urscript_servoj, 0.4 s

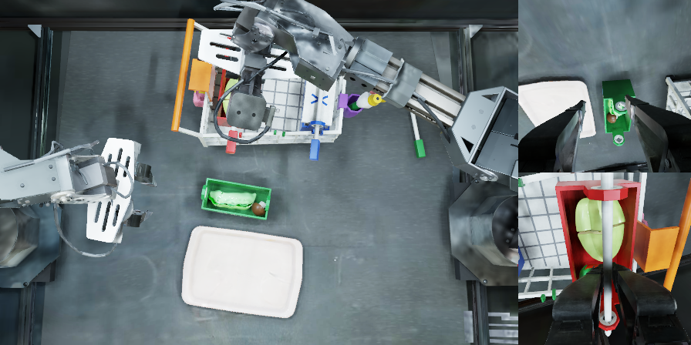R joints -30 32 -35 5 82 -111, 256 23 180, 2 20 -98, 13 97 20, 5. L joints 15 -17 39 -5 56 -154, 55 180 136, -3 -21 -98, 99 -17 1, 40. Camera 0 1 862, 14 -1 -99, 0 -100 1
servoj([-0.5159, 0.5581, -0.6168, 0.0877, 1.4257, -1.9330]) # right
rq_move(235) # right
servoj([0.2615, -0.2903, 0.6755, -0.0854, 0.9849, -2.6901]) # left
rq_move(91) # left

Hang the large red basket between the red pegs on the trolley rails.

servoj([-0.5127, 0.5726, -0.4953, 0.0918, 1.3011, -1.9495]) # right
rq_move(255) # right
rq_move(88) # left
